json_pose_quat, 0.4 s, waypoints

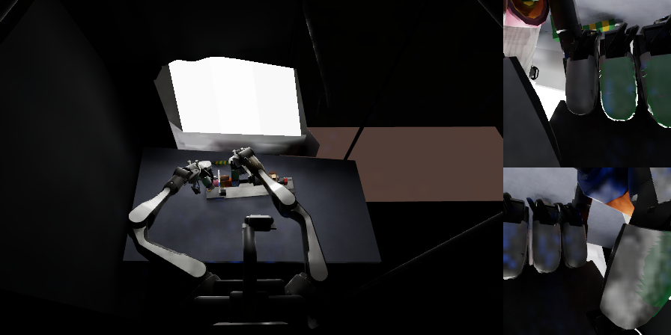R 509 94 94, -52 44 -73, -83 -5 56, 42, tips 29 107 71, 31 39 76, 19 75 5, 35 73 -7, 50 72 -24. L 496 207 89, -13 -79 -60, 94 10 -34, 33, tips 39 -108 66, 38 -49 69, 19 -76 8, 34 -74 -5, 46 -74 -24. Camera -182 24 1294, 54 -1 -84, 0 -100 1
{"right": {"position": [0.509, 0.094, 0.094], "rotation": [0.047, 0.627, -0.688, -0.362], "gripper": 0.042, "thumb": [0.029, 0.107, 0.071], "index": [0.031, 0.039, 0.076], "middle": [0.019, 0.075, 0.005], "ring": [0.035, 0.073, -0.007], "little": [0.050, 0.072, -0.024]}, "left": {"position": [0.496, 0.207, 0.089], "rotation": [0.209, 0.540, 0.711, -0.398], "gripper": 0.033, "thumb": [0.039, -0.108, 0.066], "index": [0.038, -0.049, 0.069], "middle": [0.019, -0.076, 0.008], "ring": [0.034, -0.074, -0.005], "little": [0.046, -0.074, -0.024]}}

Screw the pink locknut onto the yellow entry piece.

{"right": {"position": [0.510, 0.096, 0.094], "rotation": [0.042, 0.631, -0.682, -0.368], "gripper": 0.030, "thumb": [0.029, 0.108, 0.071]}, "left": {"position": [0.497, 0.204, 0.090], "rotation": [0.209, 0.542, 0.711, -0.397], "gripper": 0.046, "thumb": [0.039, -0.110, 0.066], "index": [0.038, -0.046, 0.070]}}
